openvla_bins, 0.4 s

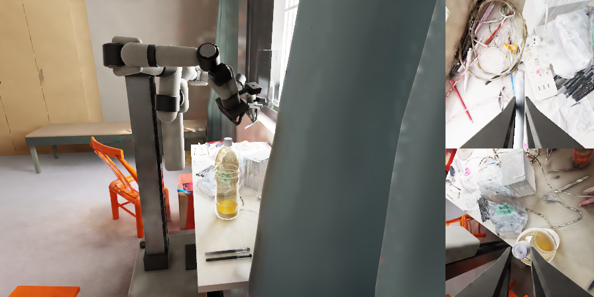R 45 -97 927, 20 54 82, 56 62 -54, 21. L 175 -152 1492, 11 97 -22, -90 1 -44, 10. Camera 614, 0 -94 -34

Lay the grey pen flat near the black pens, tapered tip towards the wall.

152 80 209 193 98 79 90 116 82 63 53 136 116 0
